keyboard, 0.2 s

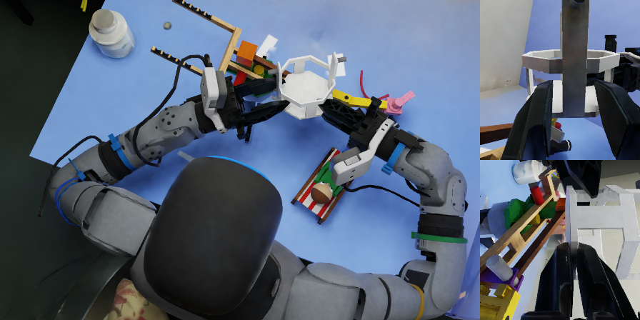R 123 775 256, -80 18 57, -5 -97 23, 5. L 59 764 272, 94 -27 23, 16 -24 -96, 32. Camera 1008, 0 98 22, 100 0 0

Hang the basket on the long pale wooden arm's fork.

R> x5
